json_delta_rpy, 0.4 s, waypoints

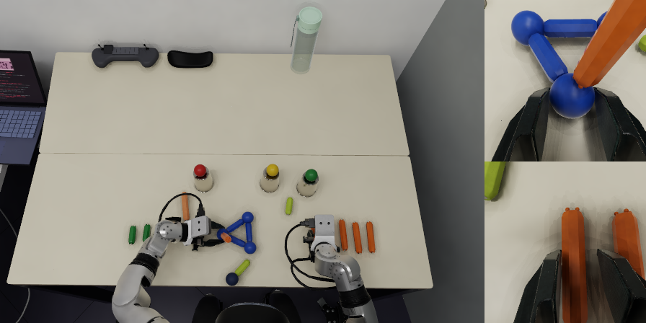R 279 -203 12, 64 -4 -77, -5 -100 1, 28. L 282 61 20, 3 -87 -48, -100 -3 -1, 34. Camera 39 2 1020, 42 -1 -91, -4 -100 -1

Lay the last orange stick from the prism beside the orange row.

{"right": {"position": {"x": -9.6, "y": 10.4, "z": 40.0}, "rotation": {"roll": 1.5, "pitch": -4.1, "yaw": 4.1}, "grip": 0.33}, "left": {"rotation": {"roll": 0.2, "pitch": 0.5, "yaw": 0.2}, "grip": 0.01}}
